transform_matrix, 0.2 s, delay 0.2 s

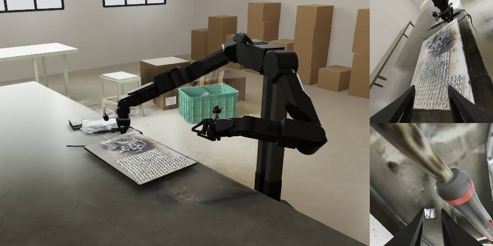R 617 -306 20, 7 -1 -100, -8 -100 1, 23. L 393 198 181, 65 -70 -28, -67 -37 -64, 46. Camera 991 1683 803, -32 -88 -34, -94 34 0
right matrix: 0.994 -0.083 0.073 0.617 -0.082 -0.997 -0.015 -0.306 0.074 0.009 -0.997 0.020; gripper: 0.023
left matrix: -0.344 -0.673 0.655 0.393 -0.604 -0.375 -0.703 0.198 0.719 -0.638 -0.278 0.181; gripper: 0.046

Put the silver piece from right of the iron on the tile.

right matrix: 0.994 -0.086 0.066 0.605 -0.086 -0.996 0.004 -0.302 0.065 -0.010 -0.998 0.004
